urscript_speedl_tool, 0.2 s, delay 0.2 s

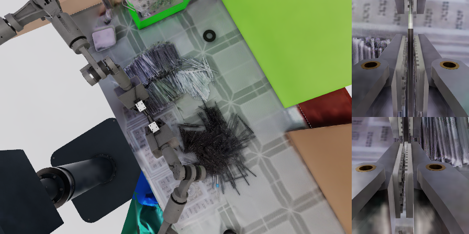R -107 955 83, -35 76 55, 85 0 53, 1. L -131 962 122, 20 93 -32, -85 0 -53, 5. Camera 1049, -1 99 10, 100 1 0

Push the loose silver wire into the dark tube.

speedl(in_tool([0.000, 0.000, 0.000, 0.00, 0.00, 0.00]), a=5) # right
rq_move(255) # right
speedl(in_tool([0.001, 0.002, 0.000, 0.00, 0.00, 0.00]), a=5) # left
rq_move(255) # left
